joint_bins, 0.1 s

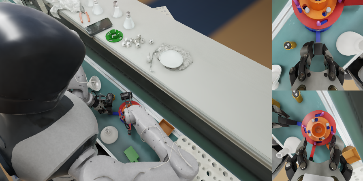R joints -12 -49 -13 -114 -20 22 44, 351 -26 125, 27 41 -87, 84 -55 0, 79. L joints 166 73 -105 -122 -28 30 38, 269 104 72, 40 -46 -79, -75 -66 0, 26. Camera 64 -334 1065, 38 35 -85, 68 -74 0

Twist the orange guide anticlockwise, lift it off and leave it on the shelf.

125 129 131 128 125 127 131 167 128 128 128 128 128 128 128 0
